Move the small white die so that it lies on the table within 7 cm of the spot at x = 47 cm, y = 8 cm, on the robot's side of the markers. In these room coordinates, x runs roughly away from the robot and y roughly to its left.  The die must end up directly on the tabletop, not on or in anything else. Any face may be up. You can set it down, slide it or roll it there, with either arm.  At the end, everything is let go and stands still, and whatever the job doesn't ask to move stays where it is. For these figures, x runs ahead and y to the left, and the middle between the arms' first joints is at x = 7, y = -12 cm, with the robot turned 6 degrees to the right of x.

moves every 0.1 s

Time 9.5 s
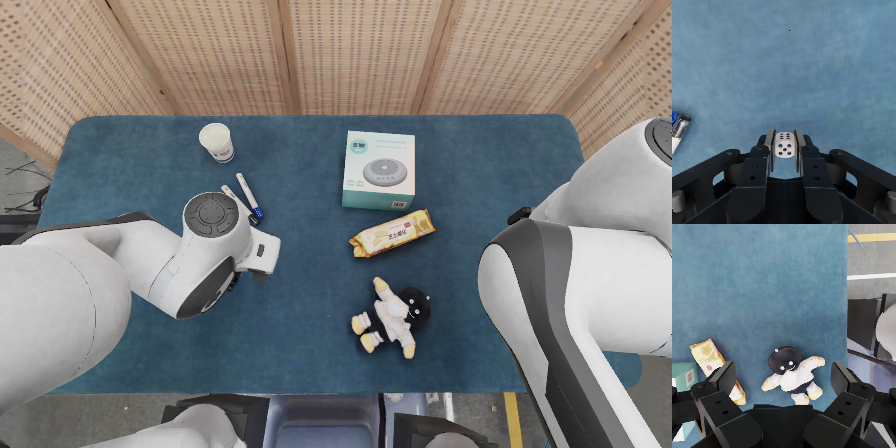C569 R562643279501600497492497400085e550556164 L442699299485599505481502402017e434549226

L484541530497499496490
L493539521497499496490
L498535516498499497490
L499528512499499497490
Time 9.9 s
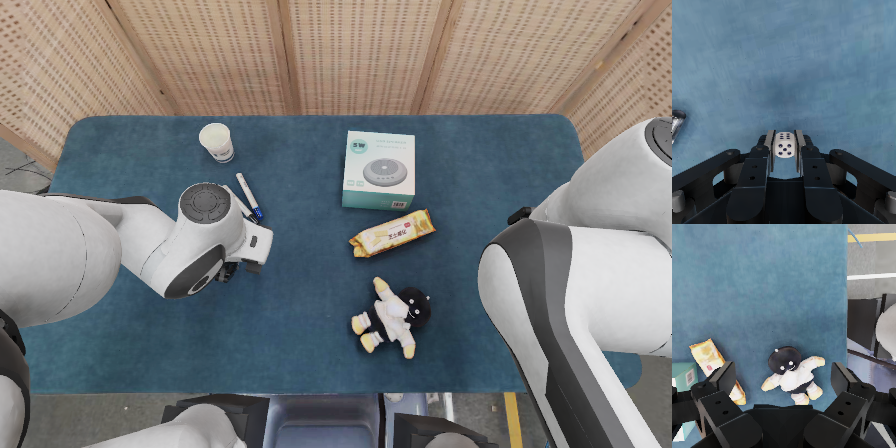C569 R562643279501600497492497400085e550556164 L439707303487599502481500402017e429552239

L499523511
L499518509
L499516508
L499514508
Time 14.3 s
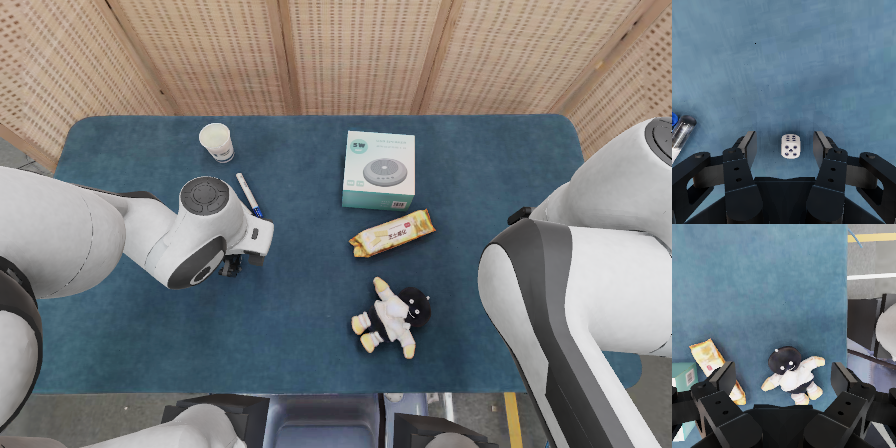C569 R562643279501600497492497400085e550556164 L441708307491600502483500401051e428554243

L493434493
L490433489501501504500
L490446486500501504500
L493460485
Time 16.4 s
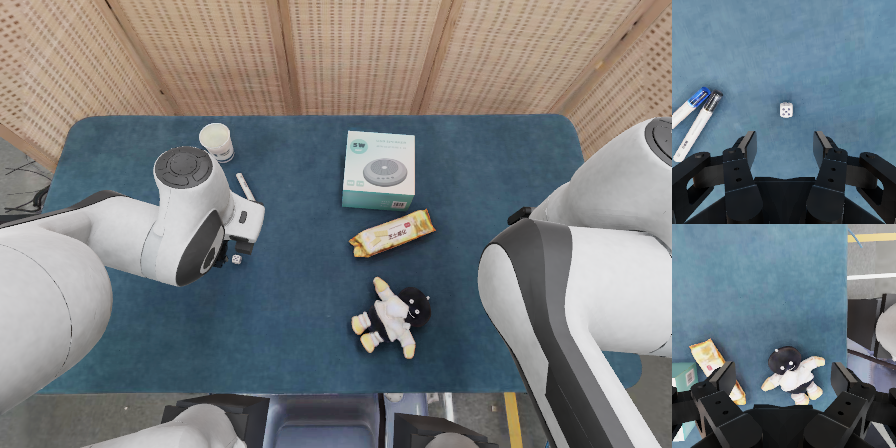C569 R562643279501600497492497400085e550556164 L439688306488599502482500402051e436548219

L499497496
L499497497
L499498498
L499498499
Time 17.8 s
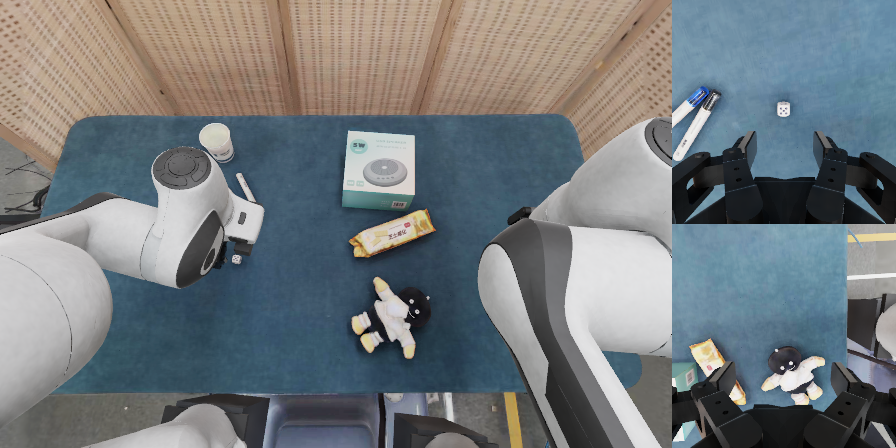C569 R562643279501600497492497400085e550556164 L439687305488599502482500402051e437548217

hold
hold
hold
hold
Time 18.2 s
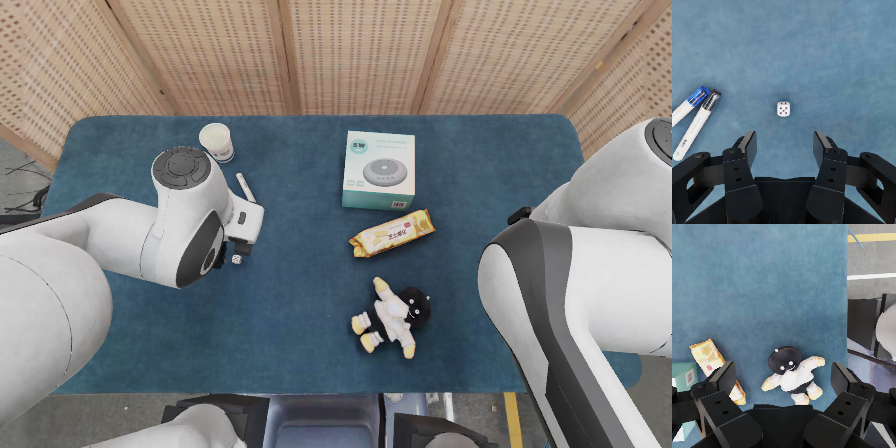C569 R562643279501600497492497400085e550556164 L439687305488599502482499402051e437548217

done
